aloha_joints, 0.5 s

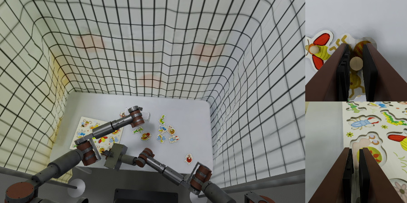R joints 133 -109 -140 -47 45 31 -27, 313 268 29, 23 83 -50, 96 -27 0, 6. L joints -132 -100 142 -67 -16 91 -54, 554 68 63, 24 -5 -97, -17 -98 0, 12. Camera 49 -38 1311, 45 2 -89, 6 -100 1
[-2.306, -1.752, 2.471, -1.167, -0.277, 1.589, -0.941, 0.16, 2.322, -1.911, -2.440, -0.826, 0.787, 0.545, -0.464, 0.08]

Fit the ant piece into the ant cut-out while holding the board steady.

[-2.214, -1.717, 2.375, -1.356, -0.131, 1.874, -1.570, 0.00, 2.322, -1.911, -2.440, -0.826, 0.787, 0.545, -0.464, 0.05]
